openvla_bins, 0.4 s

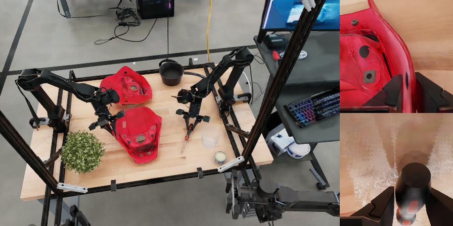R 109 83 1398, -18 95 27, 94 25 -22, 23. L -272 99 1276, 40 87 28, -92 39 10, 6. Camera 1172, 0 -62 -79

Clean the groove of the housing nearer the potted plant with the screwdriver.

96 109 109 142 105 116 0 128 128 128 128 128 128 0
